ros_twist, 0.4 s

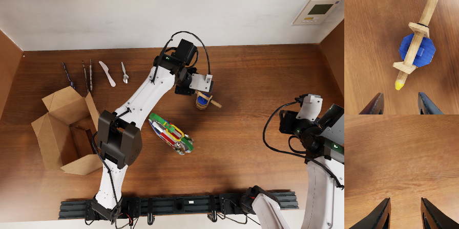R 288 -376 198, 71 -10 -70, -18 -98 -4, 30. L 436 -72 144, 17 -47 -87, -92 24 -31, 32. Camera 67 31 793, 36 -2 -93, -3 -100 0

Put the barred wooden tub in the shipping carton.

right_twist: {linear: {x: -0.011, y: -0.028, z: 0.013}, angular: {x: -0.02, y: 0.04, z: -0.17}}
right_gripper: {position: 0.030}
left_twist: {linear: {x: 0.005, y: 0.004, z: 0.000}, angular: {x: 0.07, y: -0.04, z: -0.18}}
left_gripper: {position: 0.034}
